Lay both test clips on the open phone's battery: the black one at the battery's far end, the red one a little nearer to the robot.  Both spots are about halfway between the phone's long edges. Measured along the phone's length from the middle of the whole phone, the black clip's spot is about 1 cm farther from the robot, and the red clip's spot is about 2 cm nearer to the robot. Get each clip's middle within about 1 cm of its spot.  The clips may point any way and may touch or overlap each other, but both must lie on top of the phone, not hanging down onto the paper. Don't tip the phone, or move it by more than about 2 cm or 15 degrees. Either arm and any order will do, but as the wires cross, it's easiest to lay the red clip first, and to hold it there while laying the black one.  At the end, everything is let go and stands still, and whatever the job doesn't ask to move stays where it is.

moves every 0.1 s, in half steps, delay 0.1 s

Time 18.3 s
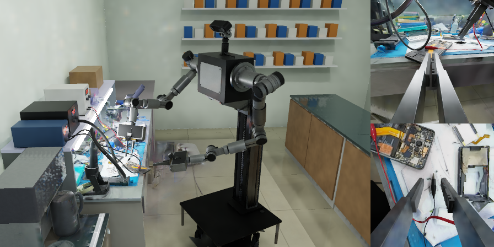C520 R417708677490591461403500524026e469652760 L456705649402518507507499600003e599666651 E500539

hold
R500504500 L480498503
R500508500 L461498504
R499514502500498500500 L438496505
R498516504500496500500 L420494509
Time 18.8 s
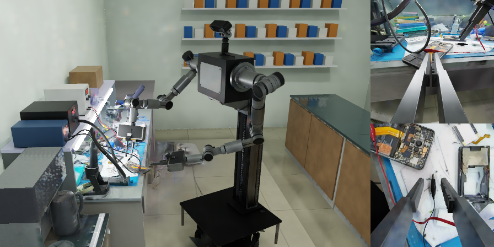C520 R417709677490591460403499524026e469653760 L449706650402518507507500600003e592666651 E500539

R499516502 L427492508
R501516503500498500500 L442494507
R501512503 L463502505
R501510503 L482508504
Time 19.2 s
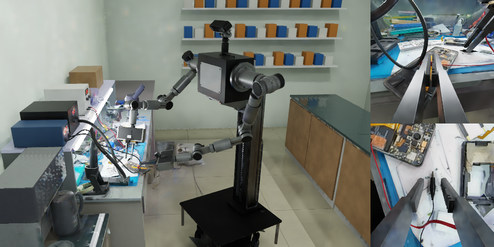C520 R417712677490591460402499522026e469653761 L437705651402518507507500600003e580664652 E500539

R501508503 L491508500
R501504503 L498508499
hold
hold
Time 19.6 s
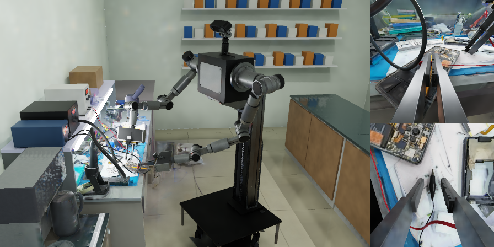C520 R417713678491591460402500522026e469653761 L435707651402518507507499600003e577663652 E500539

hold
hold
R500500500500500500481
R500500500500500500481
R500500500500500500490
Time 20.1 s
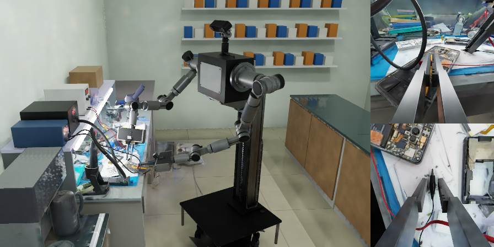C520 R417713678491591460402500522013e469653761 L435707651402518507507499600003e577663652 E500539

hold
hold
hold
R499492497500496500500
R498484495500494500500
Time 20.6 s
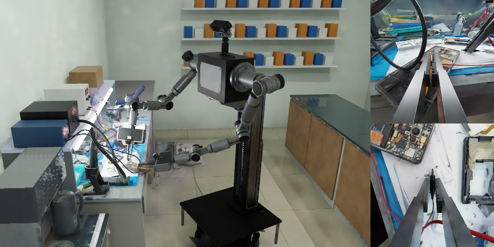C520 R417713678491591460402500521009e469653761 L435707651402518507507499600003e577663652 E500539

R502472476500484500500
R509466459500472500500
R516470441497468501500
R523478428495468502500
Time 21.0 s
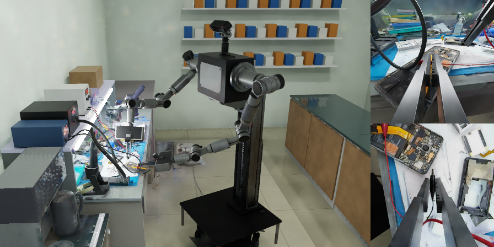C520 R418708672497591459400500507009e465648756 L435707651402518507507499600003e577663652 E500539

R529484425493482501500
R533490427491496500500
R533498438493500501500
R535504448
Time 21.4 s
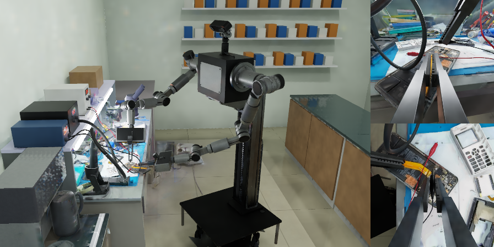C520 R424705657501589454400499495009e465643748 L435707651402518507507499600003e577663652 E500539

R526504464
R519504478
R507502492
hold
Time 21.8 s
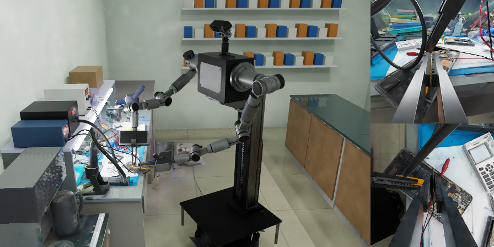C520 R429706650501589454400499495009e468642744 L435707651402518507507499600003e577663652 E500539

hold
hold
R496498507 L510496499
R492498514 L522492498
R483496532498504499500 L542494498
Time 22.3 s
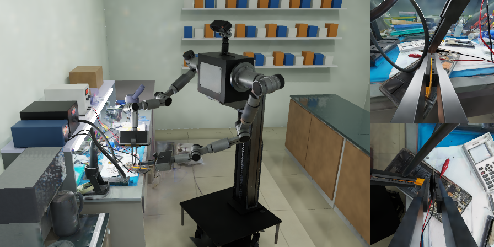C520 R429706651501589454400499495009e468642745 L436705651402517506506500600003e579663652 E500539

R477492547501508498500 L557494495
R469494561504514497500 L565498494
R466494568504520500500 L565500494
R466500570504522500500 L555502496
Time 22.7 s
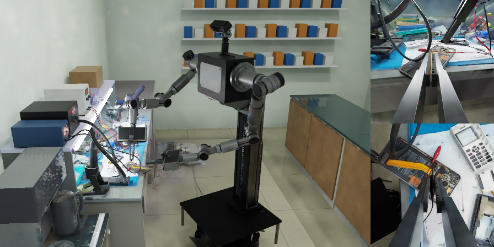C520 R423704661498589455400500503009e467646751 L448703649402517506506500600003e591666652 E500539

R472504569505522498500 L540502497
R478520561505520498500 L524502497
R485530549504516500500 L513502500
R494534528503510499500 L504500500
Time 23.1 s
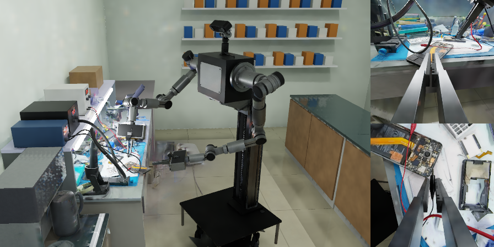C520 R418708676492591459402500520009e468652759 L456703648402517506506500600003e599666651 E500539

R497534510
R499524502
R502516501
R500508500
